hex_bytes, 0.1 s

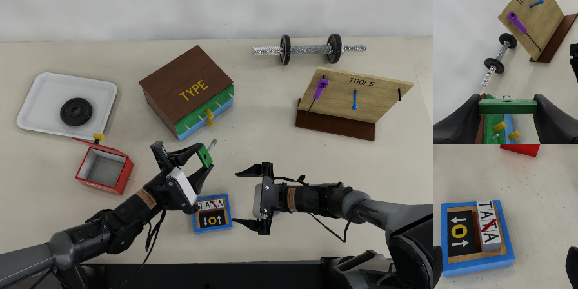R 60 772 183, -80 58 16, 9 -15 99, 103. L -29 630 230, 68 24 70, 42 65 -63, 46. Camera 865, 0 92 38, 100 -1 0

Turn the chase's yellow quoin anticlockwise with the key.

7B97E48468AD8457DB010800800800800800800A70
